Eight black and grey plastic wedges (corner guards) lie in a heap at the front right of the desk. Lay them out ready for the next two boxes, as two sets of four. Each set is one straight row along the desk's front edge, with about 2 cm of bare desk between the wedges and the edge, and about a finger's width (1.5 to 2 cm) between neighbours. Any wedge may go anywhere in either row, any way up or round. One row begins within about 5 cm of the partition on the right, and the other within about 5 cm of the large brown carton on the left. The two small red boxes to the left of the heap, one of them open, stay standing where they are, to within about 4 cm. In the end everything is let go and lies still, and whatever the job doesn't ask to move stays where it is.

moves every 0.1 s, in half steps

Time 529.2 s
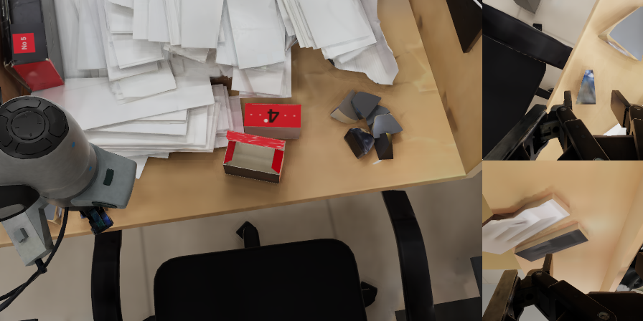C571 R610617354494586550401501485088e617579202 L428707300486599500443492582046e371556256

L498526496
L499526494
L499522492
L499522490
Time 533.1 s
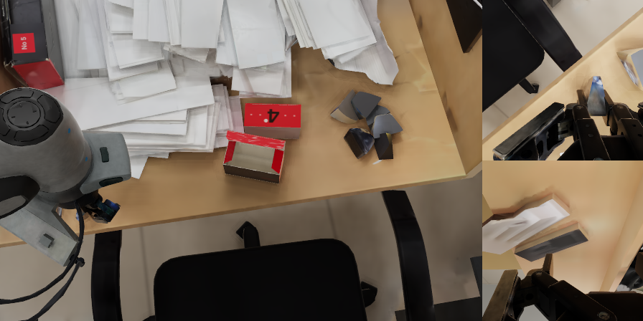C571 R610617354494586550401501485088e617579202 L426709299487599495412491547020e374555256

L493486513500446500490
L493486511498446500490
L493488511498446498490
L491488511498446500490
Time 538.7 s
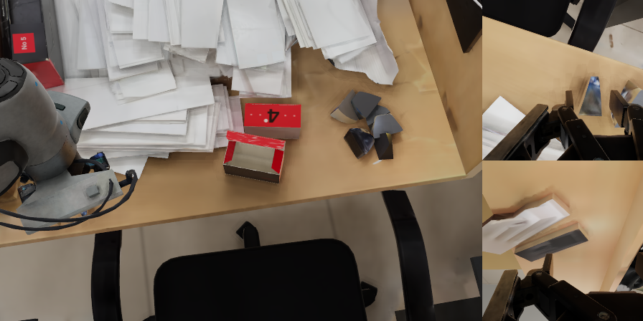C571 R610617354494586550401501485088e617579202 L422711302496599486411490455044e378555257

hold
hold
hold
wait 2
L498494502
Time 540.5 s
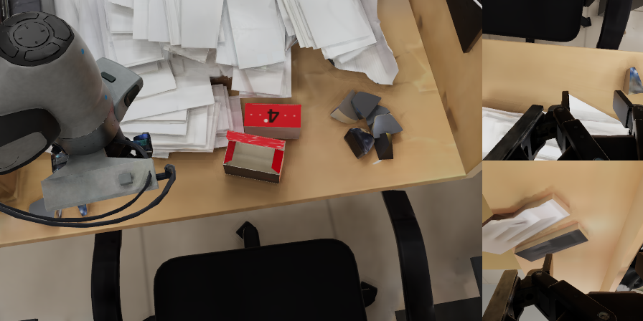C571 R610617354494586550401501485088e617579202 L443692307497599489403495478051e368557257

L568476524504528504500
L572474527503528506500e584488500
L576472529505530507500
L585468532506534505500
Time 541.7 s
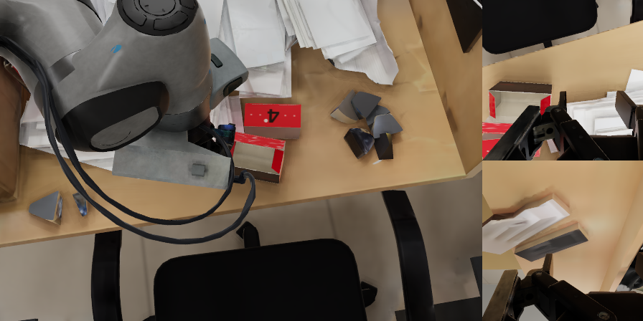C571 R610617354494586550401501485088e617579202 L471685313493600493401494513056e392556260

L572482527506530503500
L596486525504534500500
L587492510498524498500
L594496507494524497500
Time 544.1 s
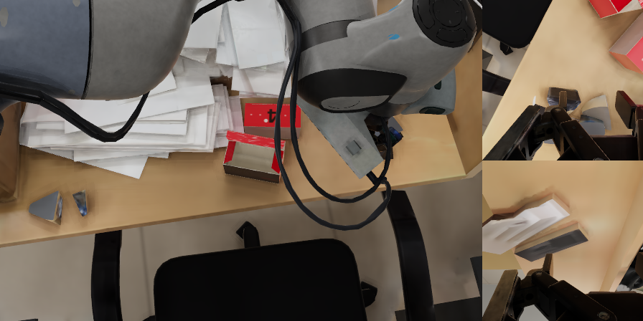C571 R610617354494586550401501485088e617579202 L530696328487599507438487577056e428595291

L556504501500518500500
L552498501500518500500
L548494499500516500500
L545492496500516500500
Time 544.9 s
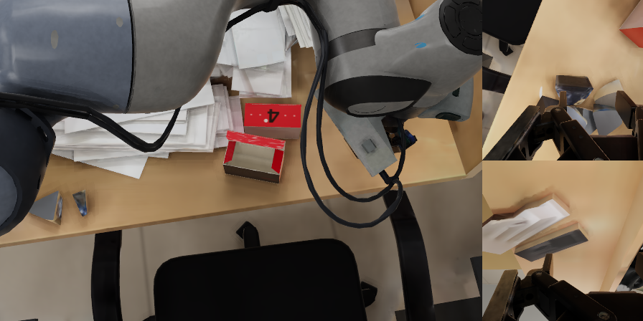C571 R610617354494586550401501485088e617579202 L537701330486599508445486582056e436604290

L533488493498512498500
L529484491498510498500
L525480490498510498500
L523478490500508500500
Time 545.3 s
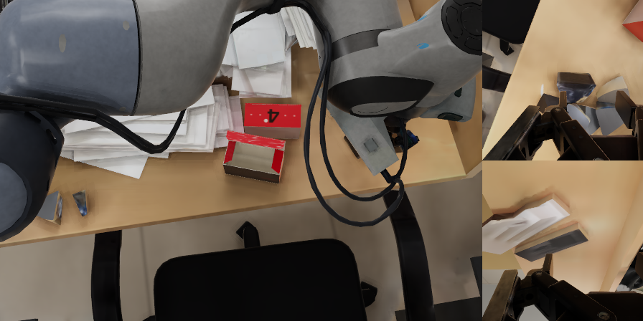C571 R610617354494586550401501485088e617579202 L538702330487599508445486583056e437605290

L523478490500508500500
L523478488500508500500
L521482488500508498500
L513488491
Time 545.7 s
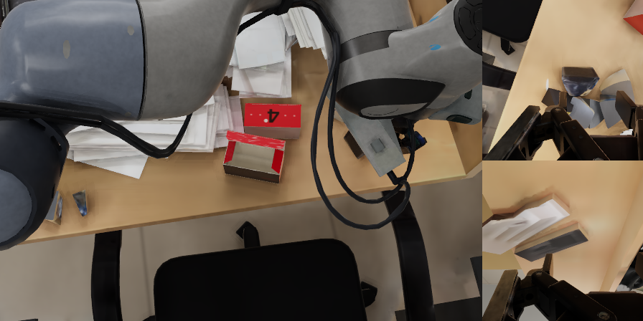C571 R610617354494586550401501485088e617579202 L541699329487599509448486584056e438606289

L504494496
hold
L494500501
L496500500
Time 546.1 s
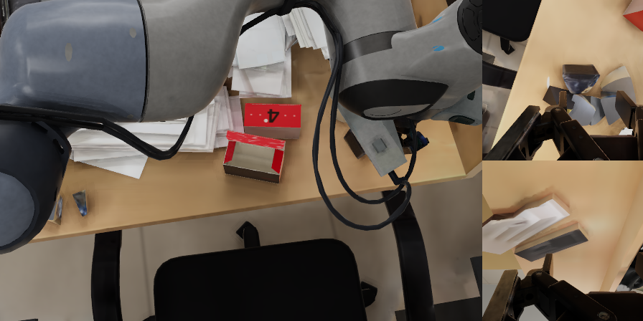C571 R610617354494586550401501485088e617579202 L542699329487599509449485585056e439606289

L496500496
L498498496
L498498496
L498498498
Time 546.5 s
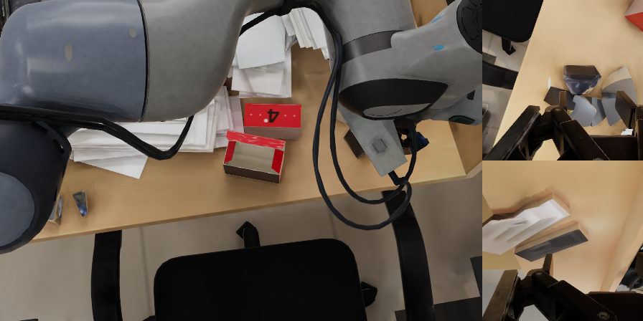C571 R610617354494586550401501485088e617579202 L542699329487599508449486585056e439606289

hold
hold
hold
hold
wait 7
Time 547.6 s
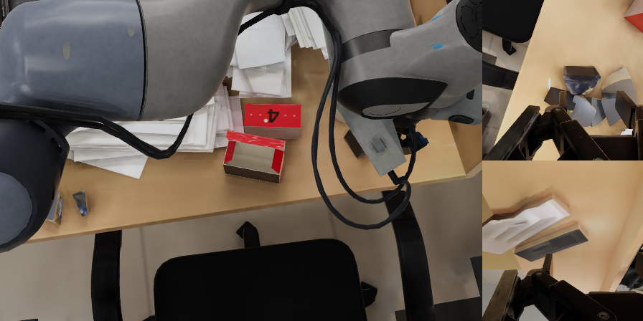C571 R610617354494586550401501485088e617579202 L541699329487599508449486585056e438605289

hold
hold
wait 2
L500504500498496500500
L498508500496492500500
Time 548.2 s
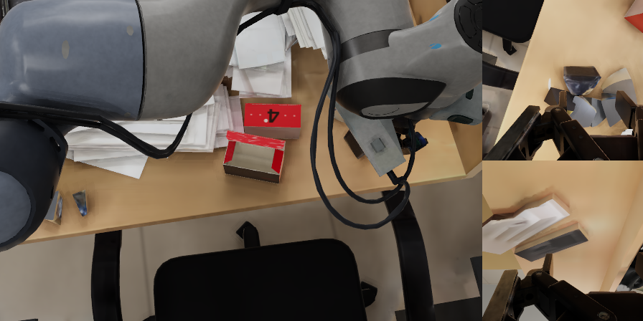C571 R610617354494586550401501485088e617579202 L541699329488599508449487585056e438605289

L494520499490480501500
L492530501486470501500
L492546501482464500500
L492556503480462500500
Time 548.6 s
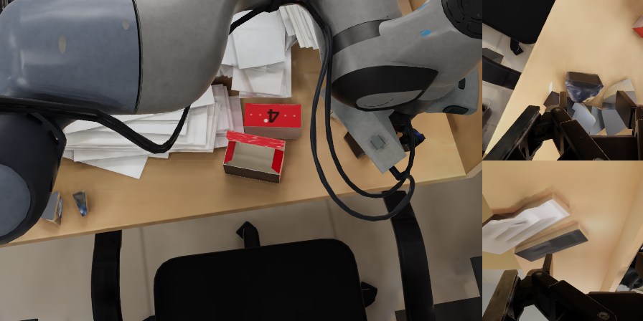C571 R610617354494586550401501485088e617579202 L539701328488599500439492579056e437606290

L498550504484470500500
L502548504490480501500
L506544503494486501500
L510540499498490502500
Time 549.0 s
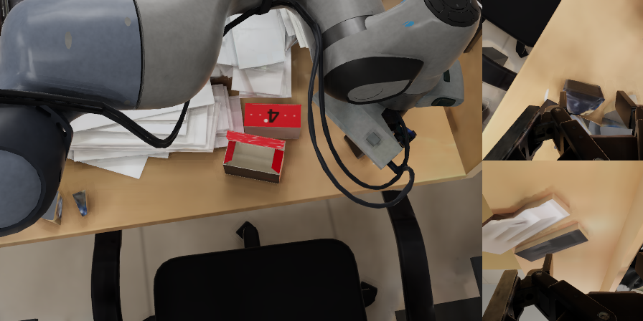C571 R610617354494586550401501485088e617579202 L537707328488599494433496574056e437610292

L512530499498492500500
L514528501500494500500
L512528503
L512530505
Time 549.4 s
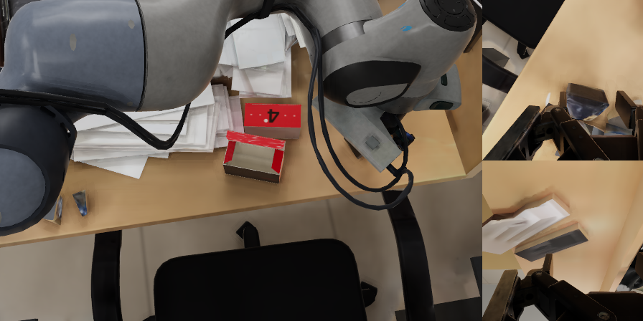C571 R610617354494586550401501485088e617579202 L537709327488599493433497574056e437611292

L510532505
L510534505
L510530505
L509528507
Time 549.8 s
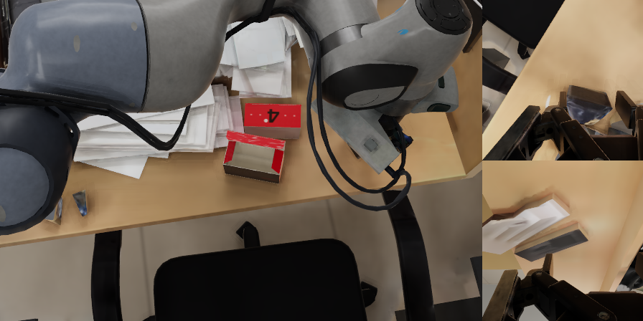C571 R610617354494586550401501485088e617579202 L537712327488599492432498574056e437612293

L509522507
L509520507
L509518507
L509516507
L509516507
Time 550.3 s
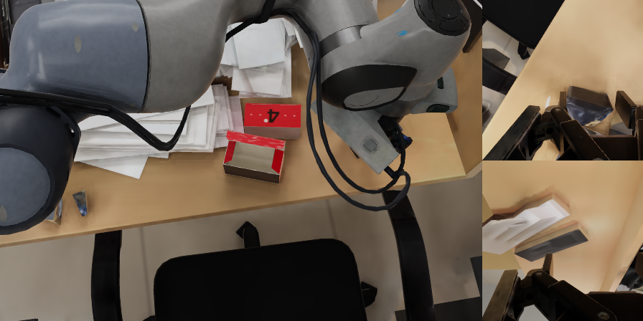C571 R610617354494586550401501485088e617579202 L537712327488599492432498574056e437612293

L509516507
L509516507
L509512507
L509508507
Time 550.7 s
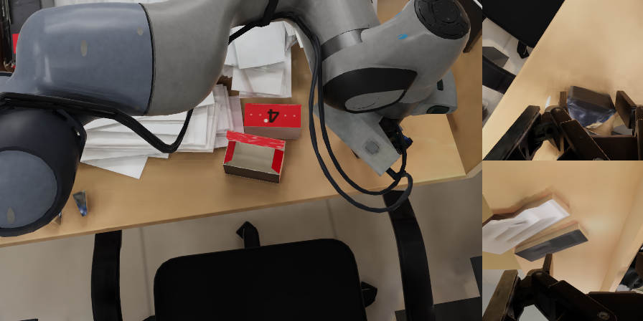C571 R610617354494586550401501485088e617579202 L538714327488599492431497572056e438614293

L507502507
L502498504
L498496504
L494496501
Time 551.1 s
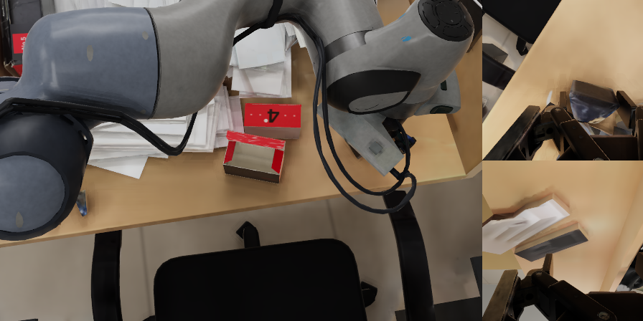C571 R610617354494586550401501485088e617579202 L539715328489599494431497572056e439615292

L494496499
L494498497
L492498497
L494498497
L496498498
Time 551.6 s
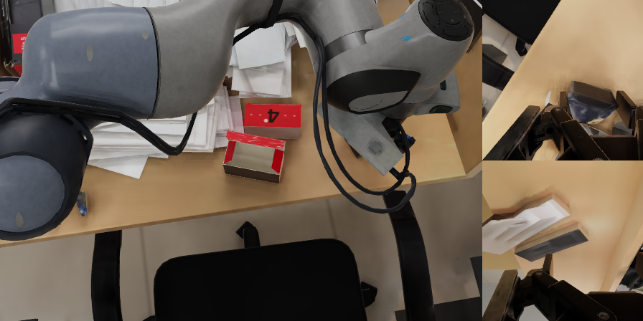C571 R610617354494586550401501485088e617579202 L539715328488599494431496572056e439615292

L496498498
hold
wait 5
L498498500500500500460
L498498500500500500460
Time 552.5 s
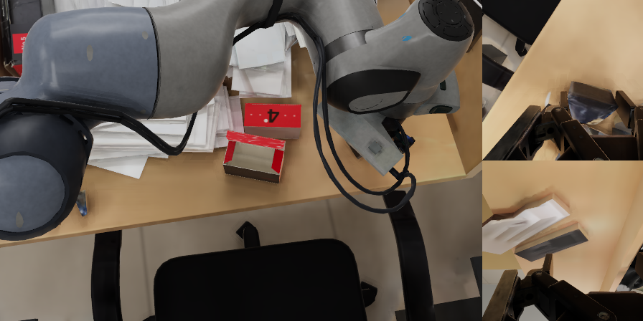C571 R610617354494586550401501485088e617579202 L539715328488599493431496572054e439615292

L498498500500500500460
L498498500500500500460
L498500498498500500460
L498500500498500500460
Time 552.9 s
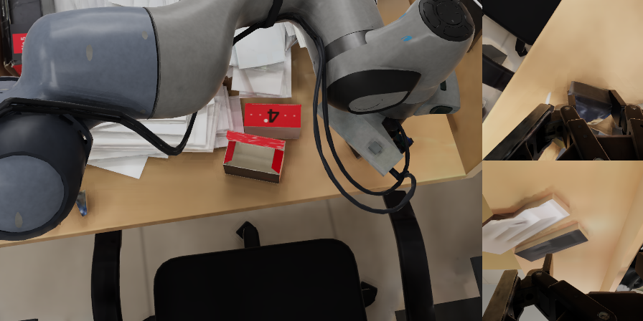C571 R610617354494586550401501485088e617579202 L539714328488599494431496572040e439615292

hold
hold
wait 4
L500494498
L502488498
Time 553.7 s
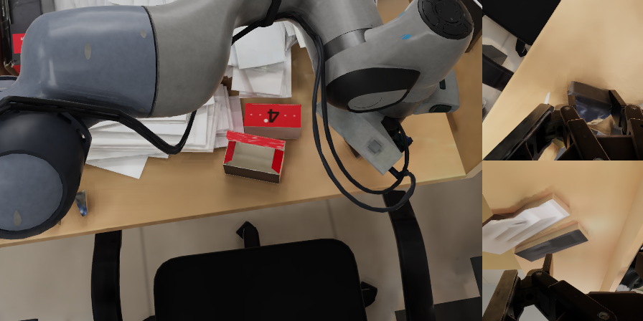C571 R610617354494586550401501485088e617579202 L538714328488599493431496572040e439615292

L502470500
L500454502
L484426499500502500490
L468406495
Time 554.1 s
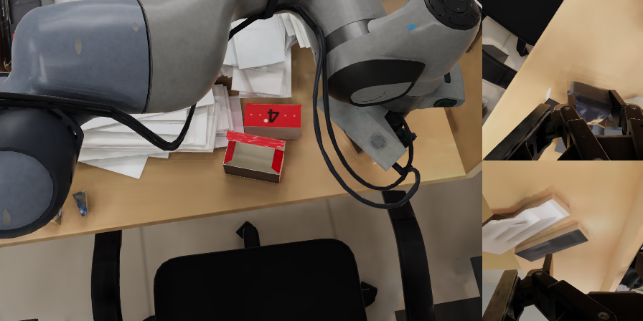C571 R610617354494586550401501485088e617579202 L538708328488599493431496572040e437611292

L439390486498506500490
L412382480498508500490
L386388473498510502490
L366400469500512502490e383350479
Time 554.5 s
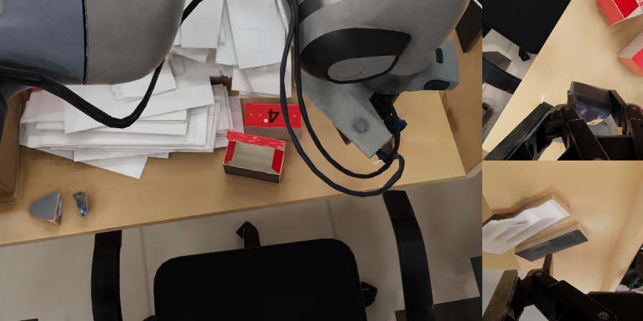C571 R610617354494586550401501485088e617579202 L529691326488599492433498575040e426597293

L366430467500512502490e390364470
L376456470502512500490
L388474473502510500490
L426486479500508498490
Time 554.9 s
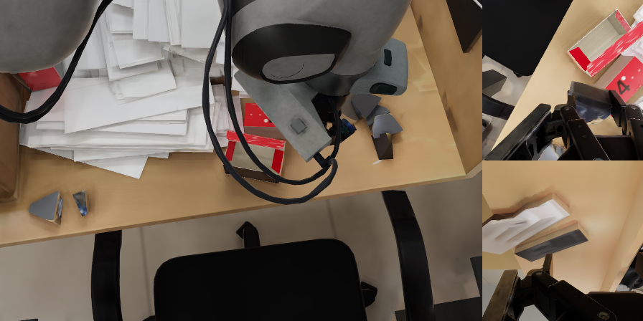C571 R610617354494586550401501485088e617579202 L510683322484599493438496578040e412581290

L433490482500508496490
L435490482501508494490
L427490481499508492490
L443486489501506492490
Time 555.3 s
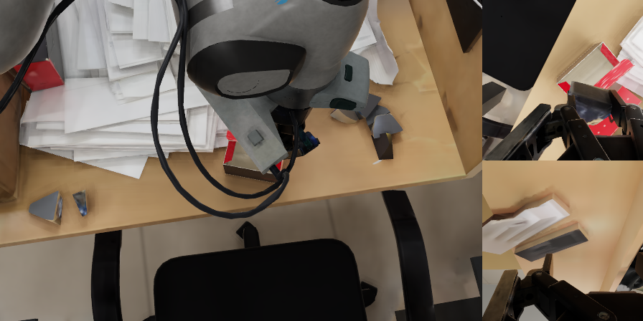C571 R610617354494586550401501485088e617579202 L498684318483598492441496581040e404574287

L439484490503506492490e457440440
L435482490503508492490e463436428
L427480487503510494490
L444478495505506494490
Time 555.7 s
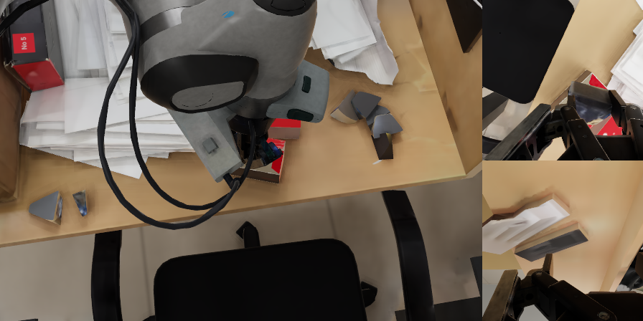C571 R610617354494586550401501485088e617579202 L488685315484598491444498583040e398568281

L442482497507506495490
L440486496507508493490
L432488494505510492490
L450486501507508493490
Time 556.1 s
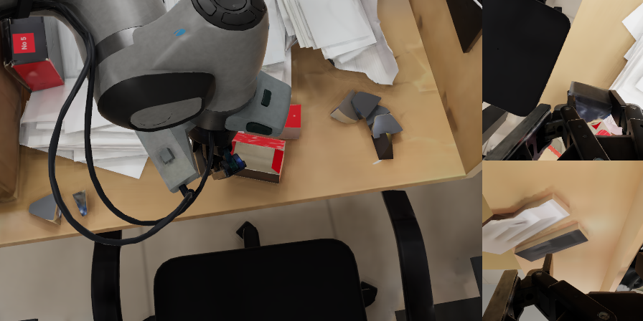C571 R610617354494586550401501485088e617579202 L475686311483598490447500585040e393561272

L445494505509506493490e508456398
L447500505509506493490
L440506502509508495490
L457500512513508495490
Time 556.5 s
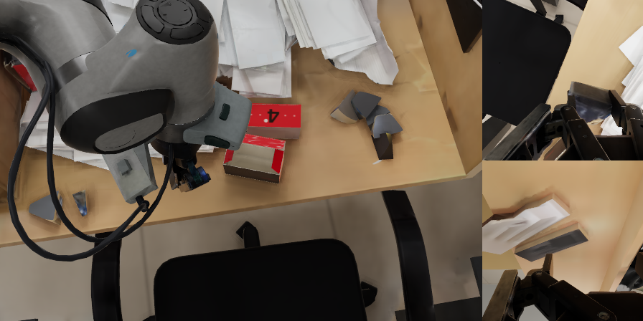C571 R610617354494586550401501485088e617579202 L464689307485598487449503586040e393556260

L454508518514508497490e590476350
L452514522516510498490
L446522523518510500490
L465508531520510500490
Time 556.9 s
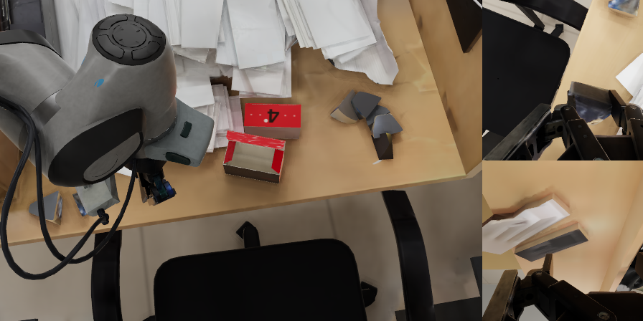C571 R610617354494586550401501485088e617579202 L451695304483598486451504587040e401554246

L471506527518510498490
L476508522515512493490
L468516517511512491490
L484508519511510491490
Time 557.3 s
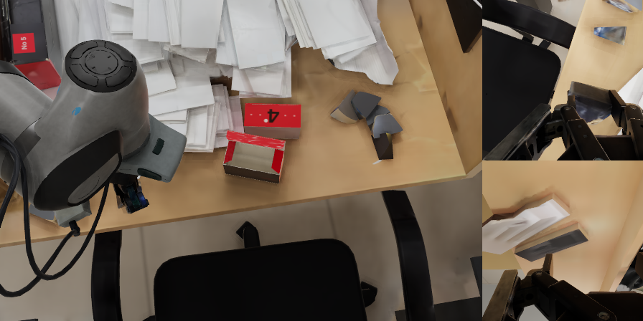C571 R610617354494586550401501485088e617579202 L441700303481598489454501589040e405554240

L482514518511510491490
L486514519511512491490
L486518519511512491490
L492514521511510491490
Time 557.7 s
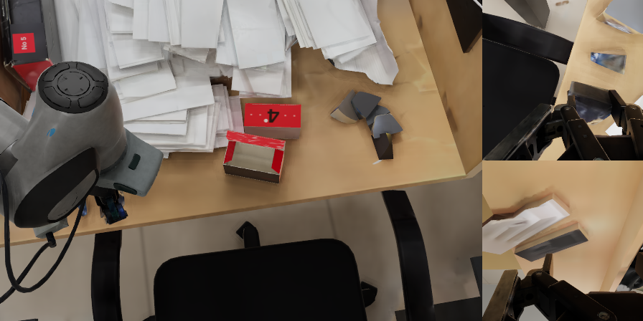C571 R610617354494586550401501485088e617579202 L433706300481598490456501590040e404554240

L501514528511508491490
L511512533509508493490
L525508532509506491490
L542508528505504486490
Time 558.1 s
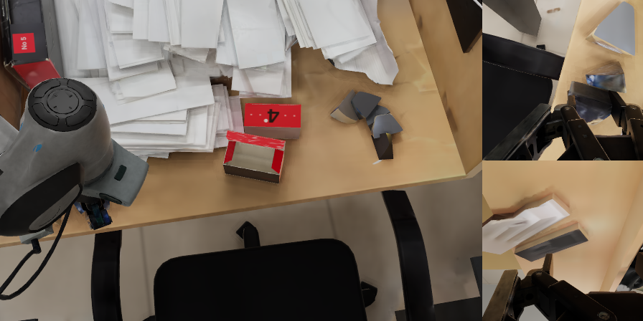C571 R610617354494586550401501485088e617579202 L427709301478597493459498591040e403554244

L552508527503502484490
L554508525503500484490
L562504524502498480490e426510583
L564504526500498478490
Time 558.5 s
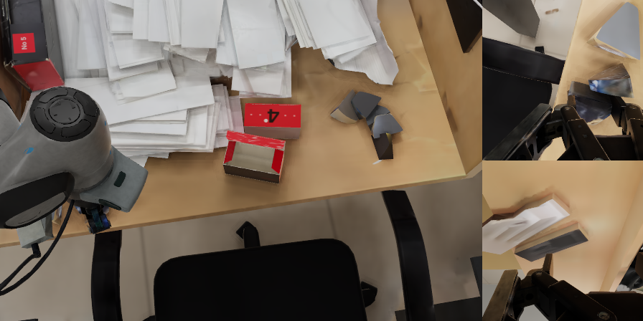C571 R610617354494586550401501485088e617579202 L426712300478597492460498591040e394554253

L557502531504500482490
L555498535505500486490
L555496535507500489490
L555494535507500489490
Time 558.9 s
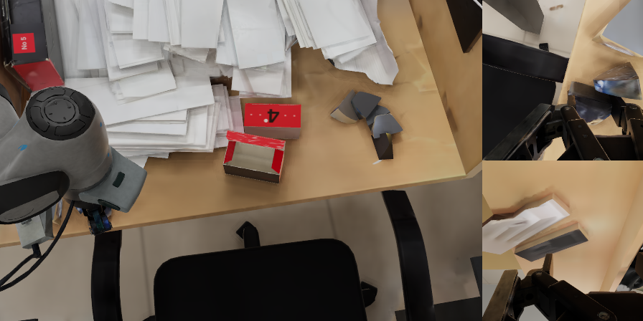C571 R610617354494586550401501485088e617579202 L426714299480598492459500591040e390555259

L553492537507500489490
L551492535507500489490
L551490533505500488490
L549490533505500488490
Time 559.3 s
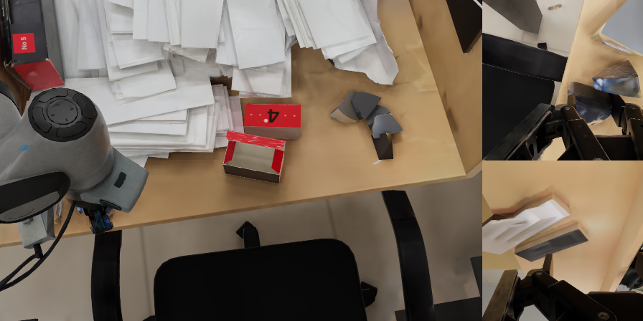C571 R610617354494586550401501485088e617579202 L427714300480598492460499591040e390556259

L549490533505500488490
L544492528505500490490
L530494521503500494490
L515498509
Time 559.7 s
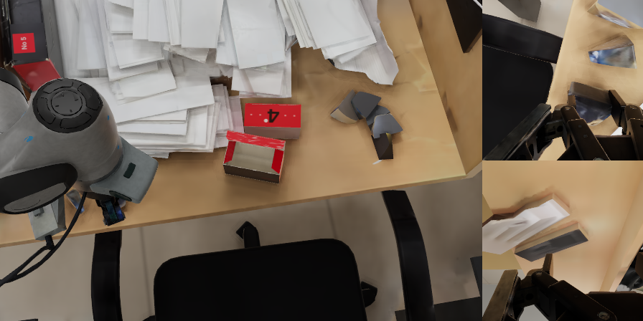C571 R610617354494586550401501485088e617579202 L433713304485599494460499591040e389556262

L504498504
L496500500
L492498499
L492498499
L492498499
L492498499
L492498499
L492498499
L492498499
L492498499
